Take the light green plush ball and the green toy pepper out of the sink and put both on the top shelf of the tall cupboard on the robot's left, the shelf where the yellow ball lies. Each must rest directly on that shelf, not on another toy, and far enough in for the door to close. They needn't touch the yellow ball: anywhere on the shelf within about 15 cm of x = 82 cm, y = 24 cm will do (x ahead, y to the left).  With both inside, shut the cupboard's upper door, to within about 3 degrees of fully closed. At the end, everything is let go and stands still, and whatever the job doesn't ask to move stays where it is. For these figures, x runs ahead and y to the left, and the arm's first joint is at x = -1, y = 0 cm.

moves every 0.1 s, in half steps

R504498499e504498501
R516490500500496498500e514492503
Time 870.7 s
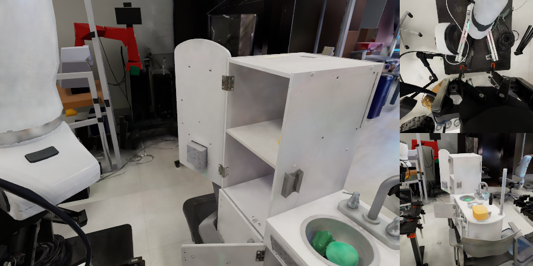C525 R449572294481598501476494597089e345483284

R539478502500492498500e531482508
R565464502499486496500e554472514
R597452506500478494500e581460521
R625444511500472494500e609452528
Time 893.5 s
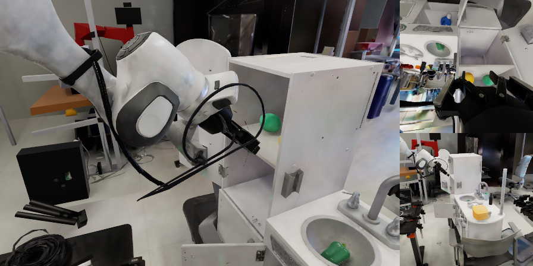C525 R531569374563570535453499588073e405477304

R524504432488508505500
R526508422488510507500
R523502440490508506500
R524502438490508506500
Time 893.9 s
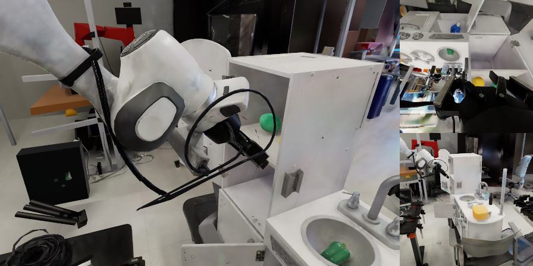C525 R534572362561574527458502591073e404476303

R527504435490510506500
R532506423490512508500
R530500439493508504500
R539504442492508506500
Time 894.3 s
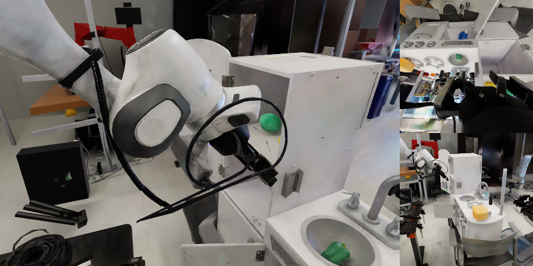C525 R536575351559578520463504593073e404476301

R548510442490508508500
R556514436487508509500
R555510452490506506500
R572522467492504508500
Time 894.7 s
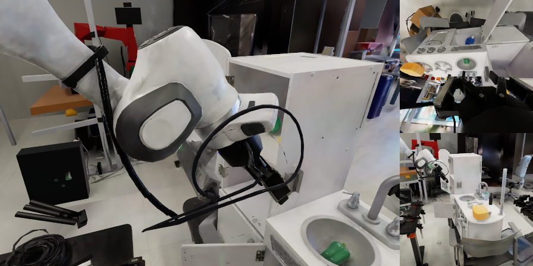C525 R538577340555582513469506595073e406476300

R585536480491502510500
R601548482491500512500
R595540493492498508500
R602546505494494507495
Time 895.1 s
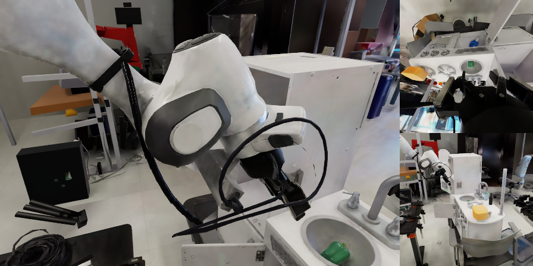C525 R546582336550586508471508595073e414479301

R607548519494492507495
R613554527494490507500
R600544528497490505500
R603548534497490505500
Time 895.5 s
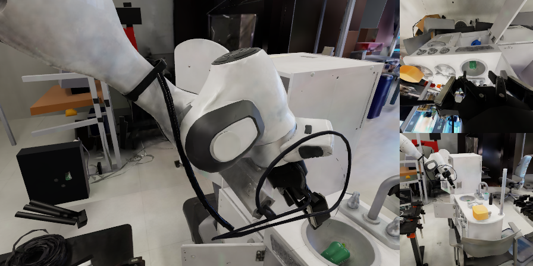C525 R554588336546589506469509595068e423484303

R604550539499490506500
R607552542498488508500
R597546541500490506500
R591544540503490505494
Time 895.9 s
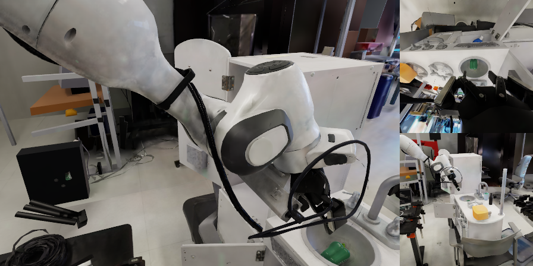C525 R564595339541591505466511593067e434492305

R584540536503490503494
R578534534503492503500
R571530530503492503500
R562526530503492503500
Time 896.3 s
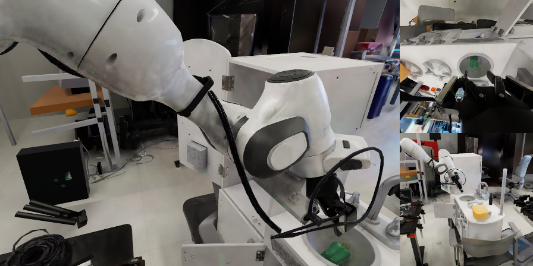C525 R571599341539592504464511593062e440498307

R557524529505492503500
R551522527506494501500
R549520525506494501500
R546520524506494501500
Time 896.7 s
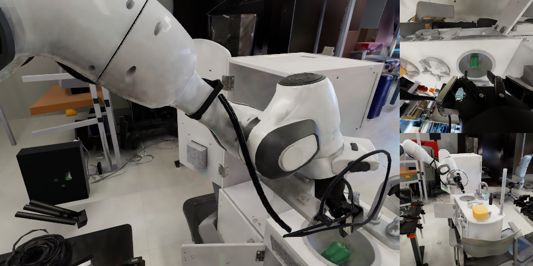C525 R574601342538592504463511592062e444502308

R546520524506494501500
R540518522506494501500
R536514521506494500500
R530512520506494500500
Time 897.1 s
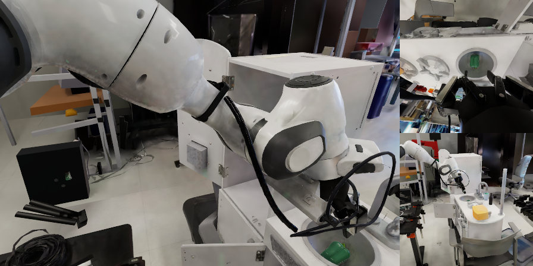C525 R577603343537593504463511592062e446504308

R526510519506494500500
R524510519506494500500
R524508519506494500500
R523508514504496499500
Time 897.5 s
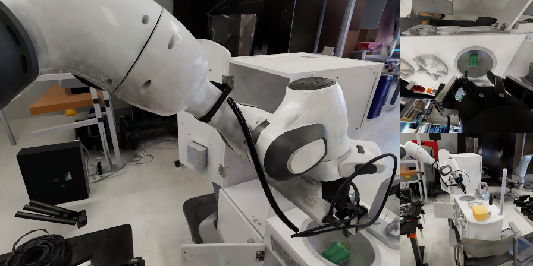C525 R578604344537593506461509592062e447505308

R518504509
R513500505
R505496503
R500496502
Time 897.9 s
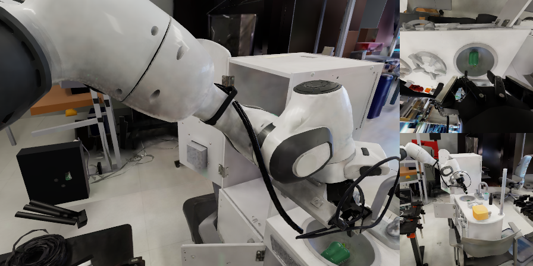C525 R580604345537593507461509591062e449508308

R496496501
R496498499
R494498499
R494498499
R494498499
R494498499
R494498499
R494498499
R501528496502502499500
R507556496
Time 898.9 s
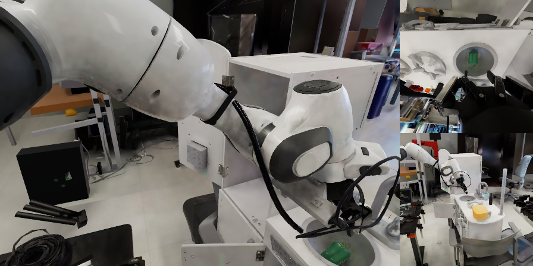C525 R580604345537593507461509591062e449508308

R512568495503504497500
R524584496505504495500
R532588498506504493500
R533582498504504493500
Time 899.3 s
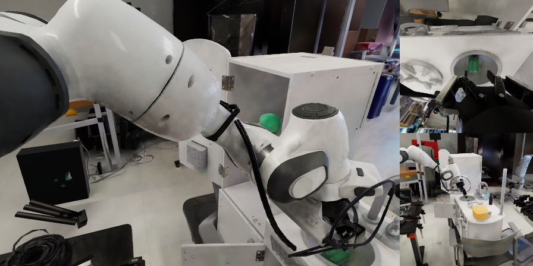C525 R579616345535593508461507592062e452512308

R535558501504504493500
R536546503504504493500
R536538503502504492500
R534536503502504492500
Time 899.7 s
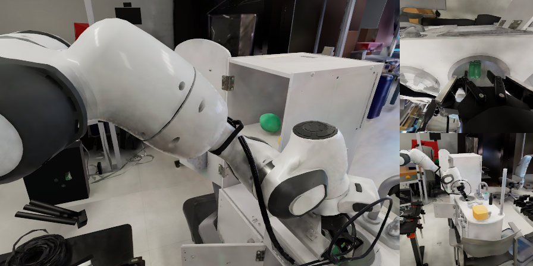C525 R581623344535593508462506592062e454517309

R534534504502502492500
R532532504502502492500
R530528505502502492500
R528522505502502492500
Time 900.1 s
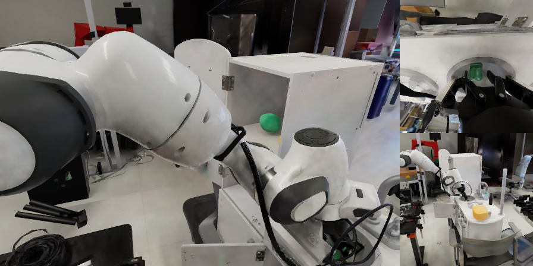C525 R582626344536593508462506592062e456520309

R526528504502502492493
R524534504502502492493
R524540504501502494495
R524532502502502492500
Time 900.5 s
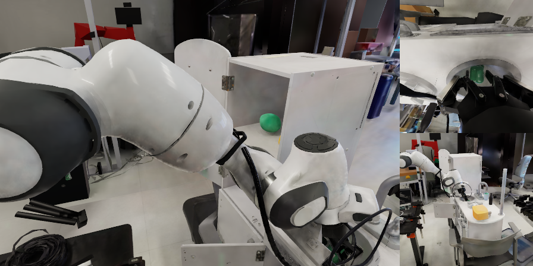C525 R583629344536593509462506592055e456522309

R524520502502502492500
R524512504500502492500
R522508503500502494500
R519506505500502494500
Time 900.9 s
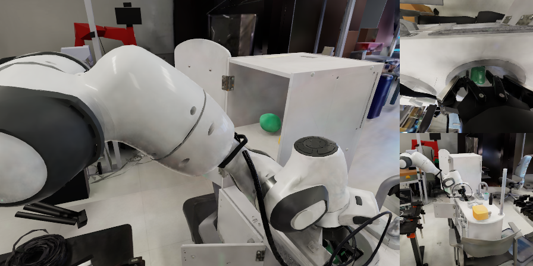C525 R583630344536593509462506592055e457523309

R519506505500502494500
R517508504501502494500
R514506503501502496460
R508504502500502498460
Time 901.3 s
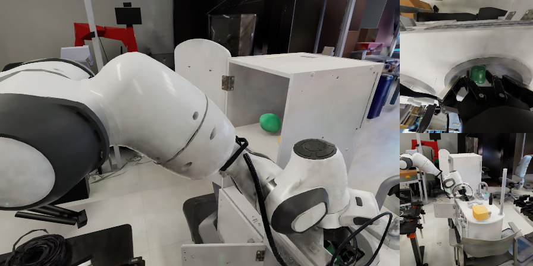C525 R585631345538592509462507592048e458525310

R504500501500502498460
R500500500500500500460
R496500499500500500460
R496500499500500500460
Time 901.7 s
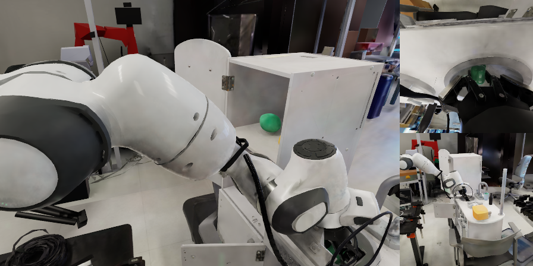C525 R586631345539592508463507593044e458525310

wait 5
R496500499
R496500499
R496500499
R496500499
R496500499
R496500499
R496500499
R496500499
R496500499
R496500499
R496500499
R496500499
R486454497
R476410496
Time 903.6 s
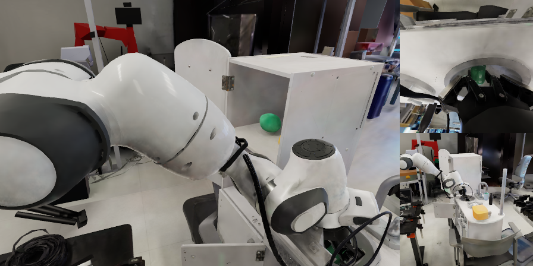C525 R586629345540591509463507593044e457523310

R468366496
R458338495
R431338487501502502490
R408350481504504501490
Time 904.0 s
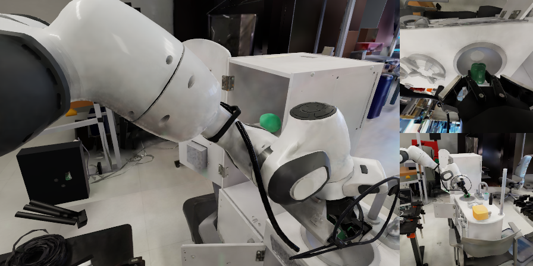C525 R583609344542590509464508593044e449510308

R381374472509506498490
R365392462509508496490
R356402457513508491490
R352404456513508489490
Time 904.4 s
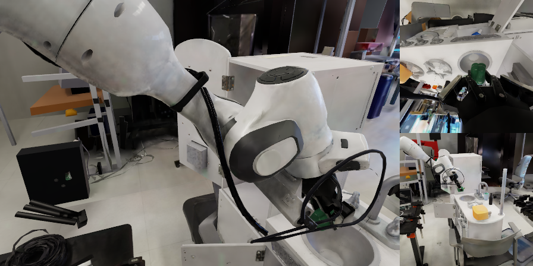C525 R567594339545589511468505595044e434492305

R352402473514506485490
R352396489513502483490
R363396529514496479490
R374396559513490474490
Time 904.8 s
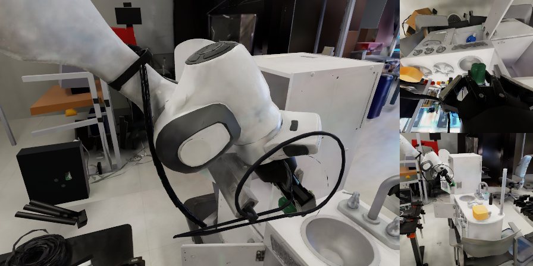C525 R548581339553583516471500596044e415480301

R404412579511486474490
R431428586506482475490
R454440585504482476490
R477456564502486482490
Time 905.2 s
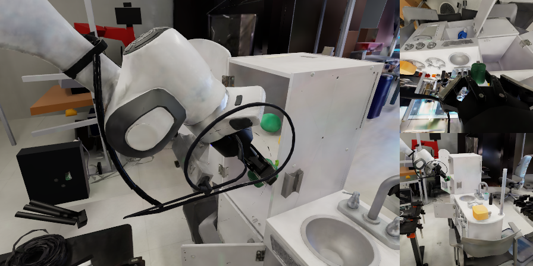C525 R535572351560576524465499594044e403476301

R485456568502486482490
R489452578505486481490
R486448587505484481490
R489454578504486483490
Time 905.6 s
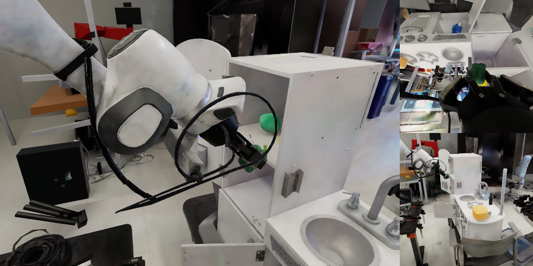C525 R532569360564571529460499591044e401475302

R491456570504488484490
R495458561503490486490
R496460557503490486490
R497462551503490488490
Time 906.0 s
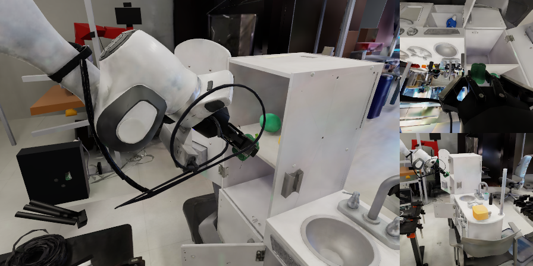C525 R530566366566567533456499590044e400475303

R499466545503492488490
R502468540502492490490
R503468536502494490490
R506468534502494492490
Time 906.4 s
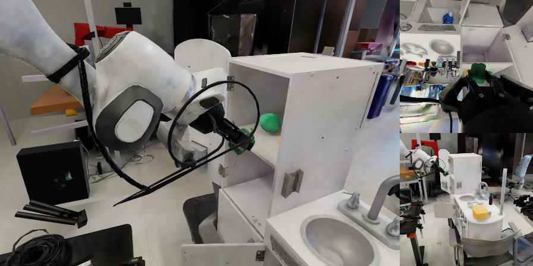C525 R528564371567565536454499589044e400475303

R506470534500494492490
R506470533500494492490
R508472527500494492490
R511474521498496491490
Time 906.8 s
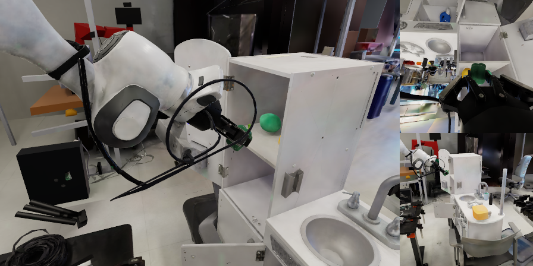C525 R527563374568563537453498588044e400475304

R513476516498496493490
R513478516498496493490
R513478516498494493490
R514476516498494493490
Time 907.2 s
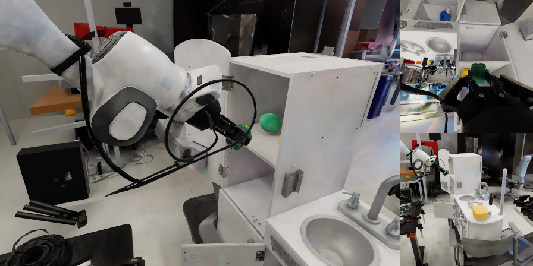C525 R527563374568563537453499588044e399475304

R513478514497496495490
R514482512
R508490510
R504498507
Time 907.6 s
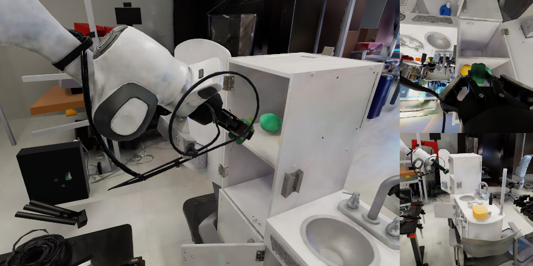C525 R528560375570561538451501587044e399475305

R503504505
R502508500
R502508500
R502508500
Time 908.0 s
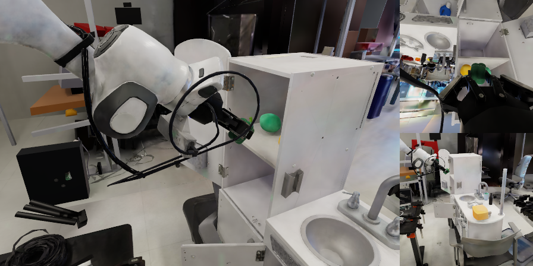C525 R528560376569561538451501587044e399475305

R502506500
R502504500
hold
hold
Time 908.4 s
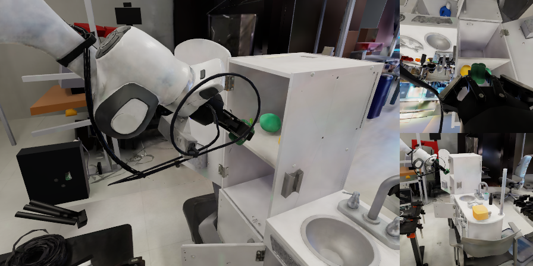C525 R529561376569562538451501587044e400475305

hold
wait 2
R510510525497496503490
R520520552494494507490
R528526569494492509490
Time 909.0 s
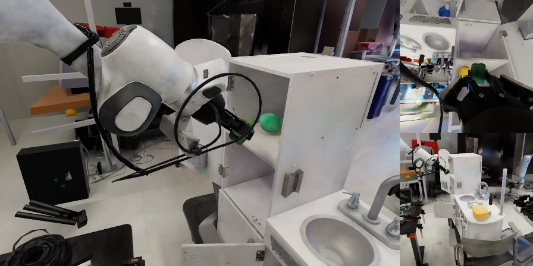C525 R529562378567563538450501587044e401476306

R543530581492492508490
R555532584492494506490
R561530577492496506490
R567526562
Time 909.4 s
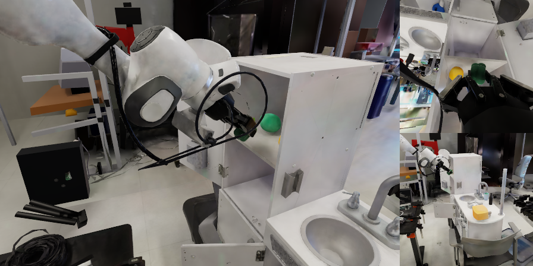C525 R534566390562568539445502584044e407479315

R567522546
R561518534
R551514525
R545512520
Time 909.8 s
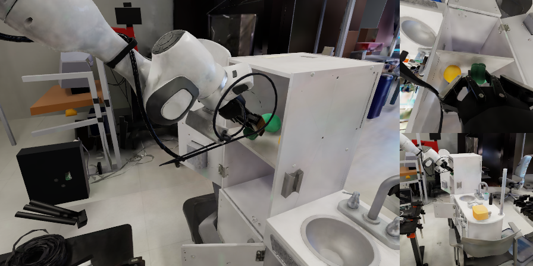C525 R541568396562569538445503583044e413483321

R532508510
R528510505
R522514502
R520516501
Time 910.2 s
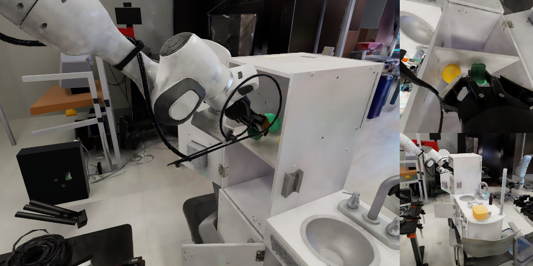C525 R545569398562569538445504583044e416485323

R520518503
R519518505
R516514504
R512510503
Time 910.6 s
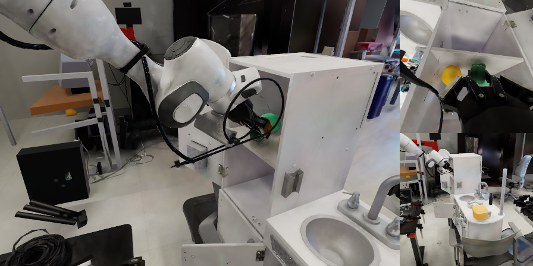C525 R546572399562569537445504583044e417486324

R508506500
R506502500
R506502500
R505502497504502501514
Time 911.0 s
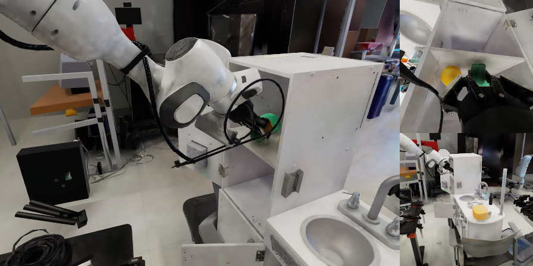C525 R547572399562569538445503584044e418487324

R505502497504502501513
R505502497502502500513
R502500499500500498506
hold
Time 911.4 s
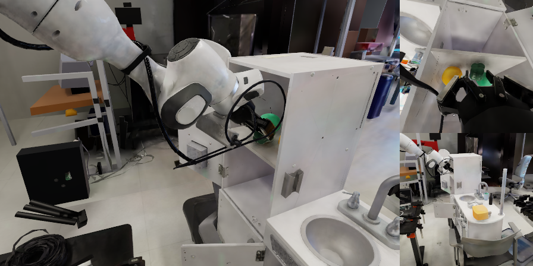C525 R547572398561569538446502584057e419487323

hold
hold
hold
hold
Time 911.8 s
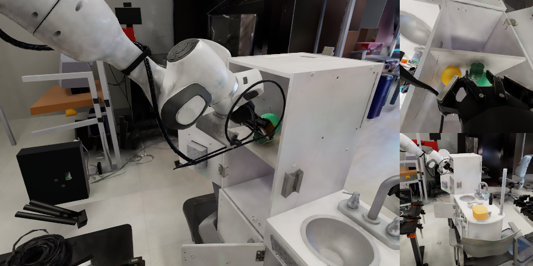C525 R547572399562569538446502584057e419487323

hold
hold
hold
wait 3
R464474479502500500500
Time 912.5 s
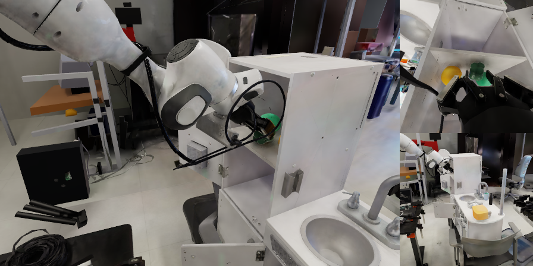C525 R547572399562568538446502584057e418486323

R432446458
R398416445504500501500
R373394441
R390416454503498503490
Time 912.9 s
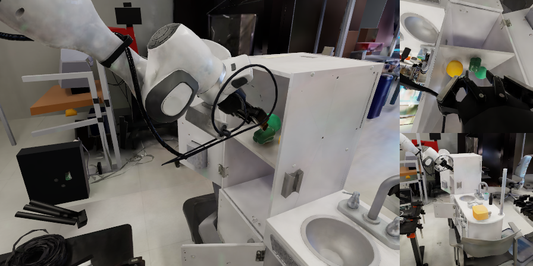C525 R541563395564566539446503584057e411482318

R388418484502494509490
R391420514498490514493
R398406544496486516491
R402394562496484516491
